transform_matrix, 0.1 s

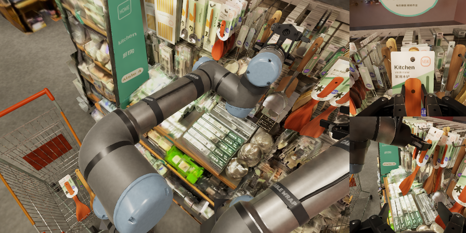R 219 -415 1416, 69 49 -53, 57 -82 -1, 88. L 497 -318 1419, 80 -44 -40, -50 -86 -7, 30. Camera -125 8 1884, 55 3 -84, 7 -100 1
right matrix: 0.438 0.572 0.694 0.219 0.299 -0.820 0.487 -0.415 0.848 -0.006 -0.531 1.416; gripper: 0.088
left matrix: 0.319 -0.501 0.805 0.497 -0.254 -0.863 -0.437 -0.318 0.913 -0.065 -0.402 1.419; gripper: 0.030

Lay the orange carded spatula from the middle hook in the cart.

right matrix: 0.438 0.572 0.693 0.220 0.299 -0.820 0.487 -0.415 0.848 -0.006 -0.531 1.416
left matrix: 0.323 -0.500 0.803 0.480 -0.255 -0.863 -0.435 -0.305 0.911 -0.065 -0.407 1.423; gripper: 0.000
